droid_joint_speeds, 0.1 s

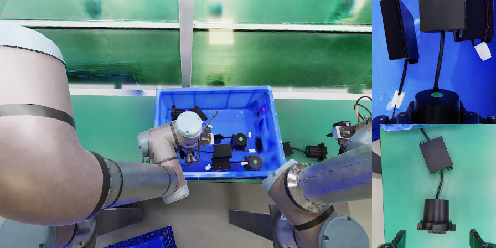R joints 34 -82 145 -153 -89 38, 297 -572 116, 0 1 -100, 100 -7 0, 88. L joints 21 -59 128 -159 -91 -160, 289 -8 44, -1 1 -100, -100 -3 1, 58. Camera 74 -4 901, 37 1 -93, 2 -100 0

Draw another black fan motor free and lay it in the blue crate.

[0.00, 0.00, 0.00, 0.00, 0.00, 0.00, 0.00, 0.00, 0.00, 0.00, 0.00, 0.00, 0.00, 0.74]
